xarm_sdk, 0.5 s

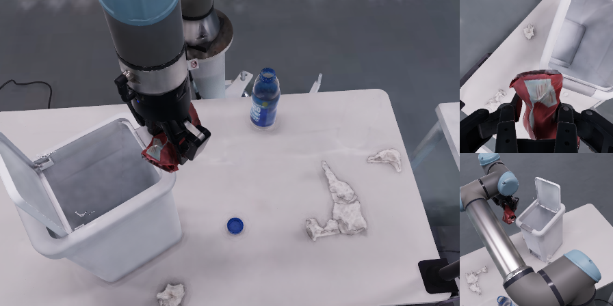R 608 295 432, 7 2 -100, -24 -97 -4, 41. Camera 854 501 978, -44 -20 -88, -41 91 0
arm.set_servo_cartesian([608.2, 295.3, 431.9, -177.7, -3.4, -13.9])
arm.set_gripper_position(393)

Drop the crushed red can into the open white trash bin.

arm.set_servo_cartesian([612.2, 274.6, 452.7, -177.7, -3.6, -13.9])
arm.set_gripper_position(3)
